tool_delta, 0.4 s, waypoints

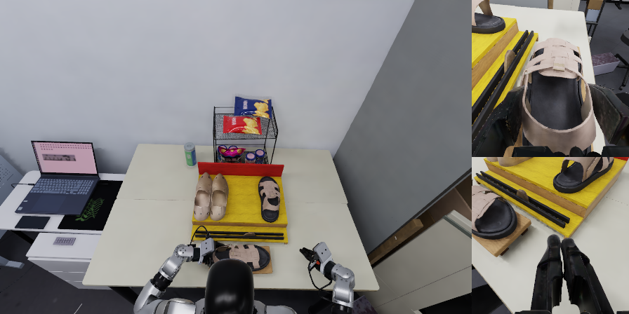R 298 928 352, -55 47 69, 79 2 62, 0. L -15 955 347, 93 35 13, 15 -4 -99, 63. Camera 1065, 2 74 67, 100 -3 0

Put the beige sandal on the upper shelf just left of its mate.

R500500500500500500500 L551494482510517497459
